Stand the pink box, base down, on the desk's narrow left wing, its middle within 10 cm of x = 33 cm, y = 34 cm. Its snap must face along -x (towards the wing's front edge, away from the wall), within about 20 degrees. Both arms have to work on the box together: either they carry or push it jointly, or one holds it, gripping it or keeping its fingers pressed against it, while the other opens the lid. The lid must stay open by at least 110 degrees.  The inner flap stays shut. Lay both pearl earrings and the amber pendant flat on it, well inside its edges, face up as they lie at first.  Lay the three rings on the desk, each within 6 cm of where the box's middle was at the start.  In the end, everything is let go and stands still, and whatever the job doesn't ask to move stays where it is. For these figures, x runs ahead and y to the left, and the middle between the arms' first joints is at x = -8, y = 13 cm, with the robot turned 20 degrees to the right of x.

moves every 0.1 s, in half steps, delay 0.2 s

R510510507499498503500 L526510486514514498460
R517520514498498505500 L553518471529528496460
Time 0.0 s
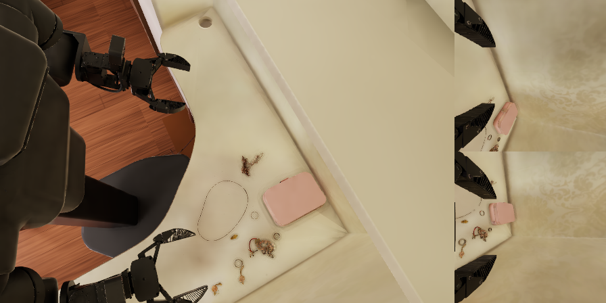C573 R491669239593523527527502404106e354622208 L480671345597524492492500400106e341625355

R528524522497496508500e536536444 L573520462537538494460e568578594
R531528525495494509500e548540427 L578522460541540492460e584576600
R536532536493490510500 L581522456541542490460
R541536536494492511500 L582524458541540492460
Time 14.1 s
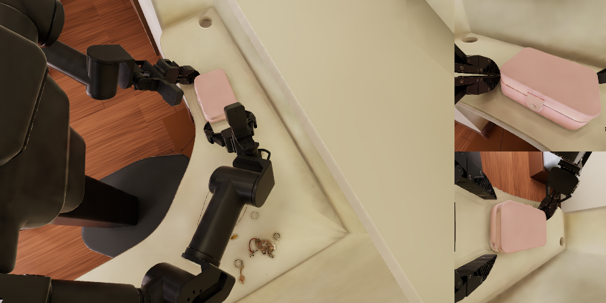C573 R499714343476562575595501531104e472650223 L474716383563566541459573445000e361644372

R526470455503552497500 L455478450465478477538
R525480460504552498500 L472486458455470470531
R531486462504554498500 L484494465451466465513
R532490463504554498500 L494498468450464464500
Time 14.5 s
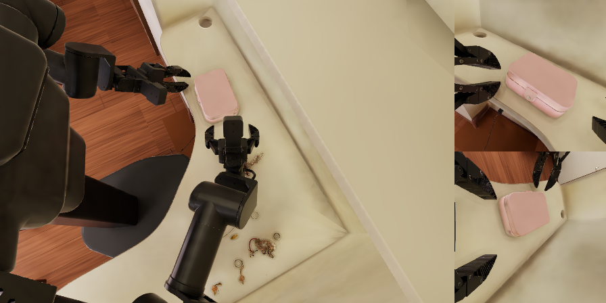C573 R506709333507562578600498493104e463654210 L466711373568565534476563426035e350637361

R530490464504554498500 L493506466451466465500e479478450
R530492464504556498500e415544513 L502512457451466465500e494492472
R529490467505554497500e413544527 L510518449452468467500
R528492465506554499500 L517524441449468466500
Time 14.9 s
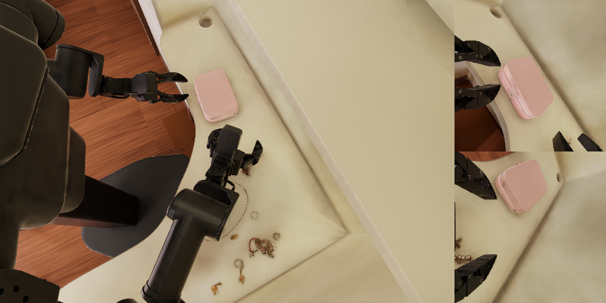C573 R514708324539561570589496454104e450661208 L467710365577556530511534407038e344633346

R530494460504556498500 L522526442451468465500e520532471
R526494455504556498500 L512520464472480482500e516524515
R524496452504556498500 L503512483492496497500
R521498440505556497460 L502502495
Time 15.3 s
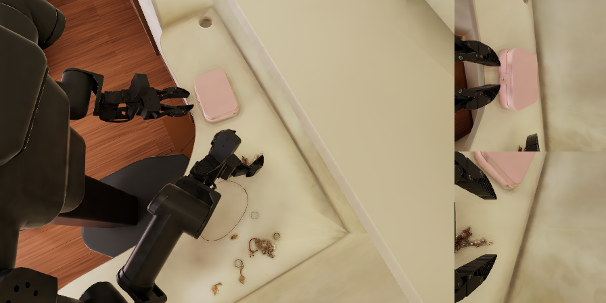C573 R521706316564558550564495423104e434667215 L471714355582549530534500406038e346636341

R517498433505556497460e446506527 Le505504544
R505502412504556498460e450502506 Le507504558
R502500400505554496460 L500502496
R484504384505546496464
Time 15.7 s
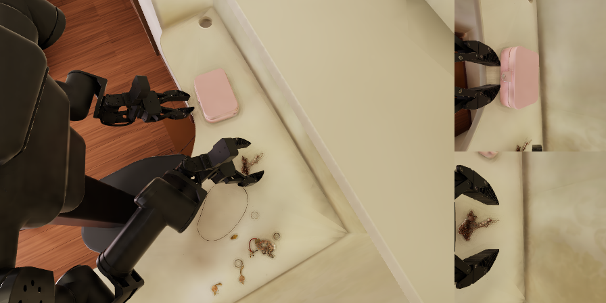C573 R525705301581555522528496404070e420669220 L471714355582548530534500406038e347637347

R472506372505538496474 Le511502552
R467508370503532497485e444482436 Le512502565
R467508376503530497494e455478435
R489520415500520496500
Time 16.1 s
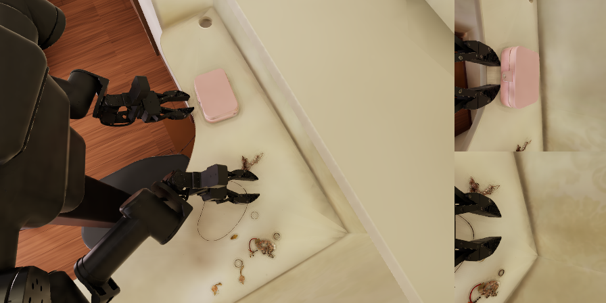C573 R520706277586552499500499400036e409668216 L471714354582548529533500406038e348638352

R506536447501512497500
R508526474 Le510502537
R503508488 Le509502533
hold
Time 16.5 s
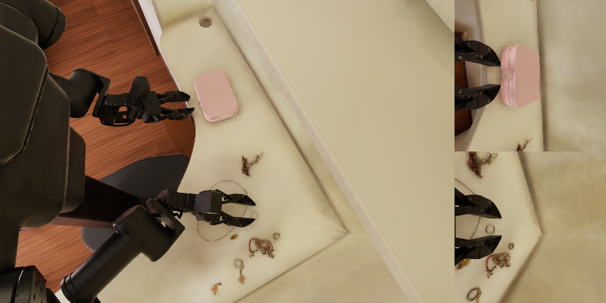C573 R520711265586550491490500401035e405666210 L471714354582549530534500406038e349638355

Re508500494
Re508500494
R503498497
hold
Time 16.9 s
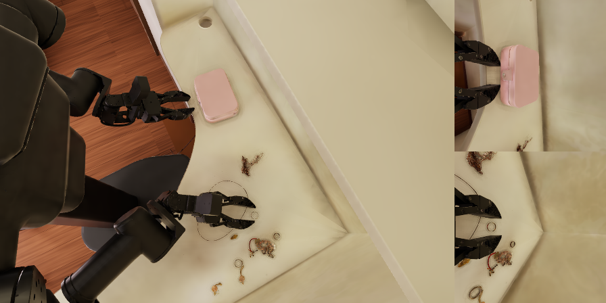C573 R520711265586550491490500401035e405666210 L471714354582549529534500406038e350638358

hold
hold
hold
hold
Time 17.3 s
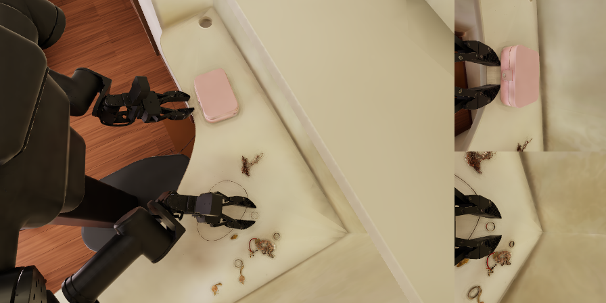C573 R520711265586550491490500401035e406666209 L471714354582549530534500406038e350639359

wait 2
L516508506
L532514512
L534512513
L527506512
L513502505500500500495e512508516
L503500503500500500495e508502518
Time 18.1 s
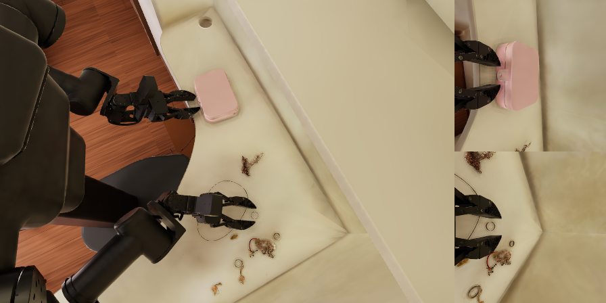C573 R520711265586550491490500401035e406666209 L476716356582549529534500406038e353642360

L502500499500500500495
L500500500500500500495
L500500500500500500495
L500500500500500500495
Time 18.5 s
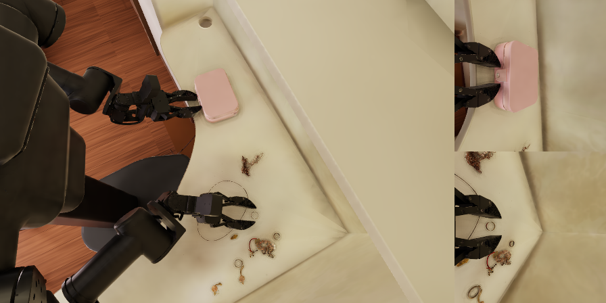C573 R520711265586550491490500401035e406666209 L477716356582549530534500406033e354643361

L500500500500500500495
L500500500500500500495
L500500500500500500495
L500500500500500500495
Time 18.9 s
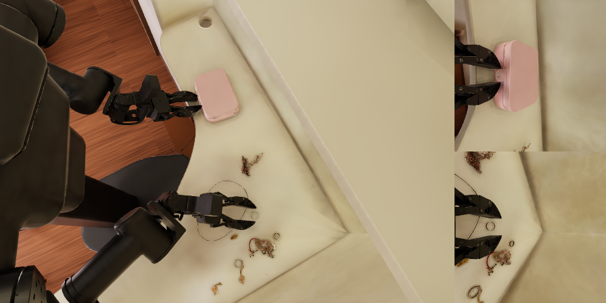C573 R520711265586550491490500401035e406666209 L477716356582549529534500406027e354643361

L500500500500500500495
L500500500500500500495
R512514501 L498492501498500505495
R521528502 L497484499496500511508
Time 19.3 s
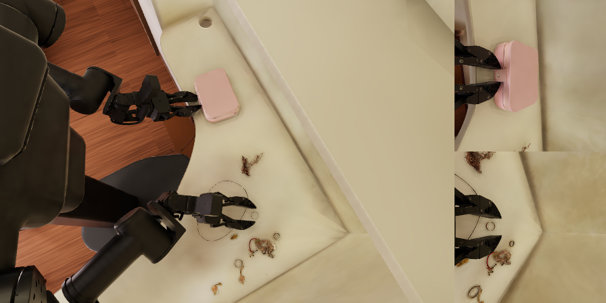C573 R520711265586550491490500401035e406666209 L477716356582549530534500406026e354642362

R522528501 L498468501494500520500
R517522499e525504497 L500456500490500527500
R513512499e524502491 L512434503489502529500
R507508501 L518426505489502529500
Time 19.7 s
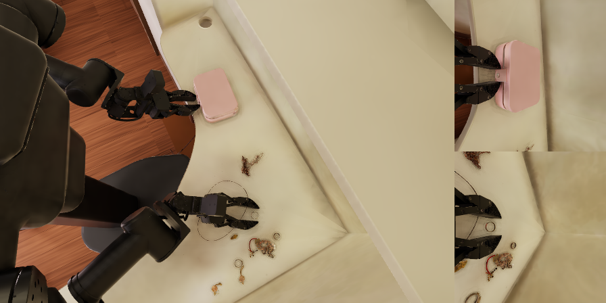C573 R523716265586550491489501401035e409666210 L475713356573562527534500406026e355642364

R501506502498500501465 L536412512492500521500
R498506501498500501465 L545412517494500516500
R497506499499500503474 L557416524498500510500
R497506499501500502480e512498488 L564422530500500504500e625562533
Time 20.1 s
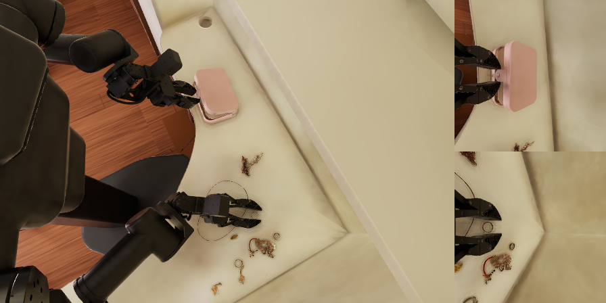C573 R525716265587549491489500401020e411667209 L477701356557580520533500406026e366650367

R496506500501500502480e515498484 L570438532499498503500e621530572
R497506499498498501480 L570450532498498505500
R498496501 L572464528
R497486499 L575472529e583458598
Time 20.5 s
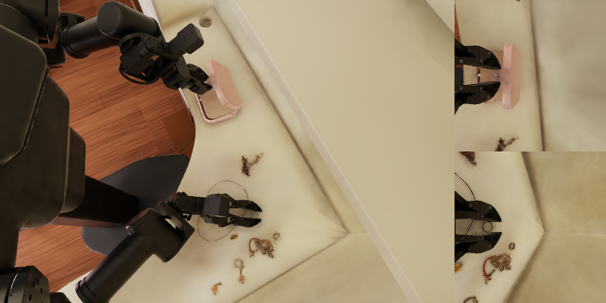C573 R525716265587549491489501401020e413666208 L489688360553583518534499406026e387658375

R492466502 L572486528e574460578
R489448501 L572494528
R495460503 L572506526
R500482500 L570512527e560472534
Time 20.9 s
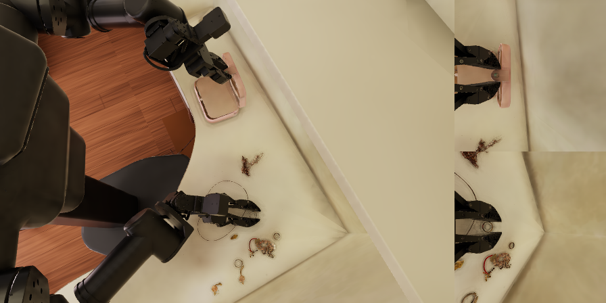C573 R523712265586551491490499401020e412666207 L504685366553583518534499406026e402652390

R502496499 L557518522e545468536
R502496499 L543518517
R502494499 L529516511
R502494499 L519512509
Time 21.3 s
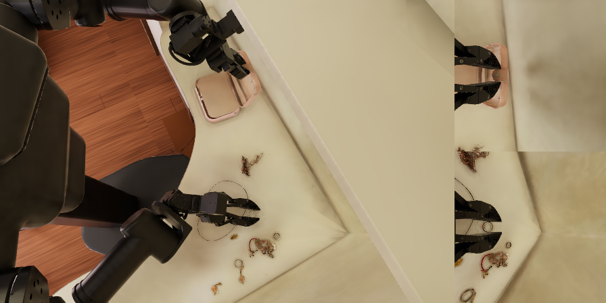C573 R523710265586550491490500401020e412666206 L515688370553583518534499406026e412649395

R501496502 L509506505e508486512
L503502501e504486514
Re508498494
Re508498494
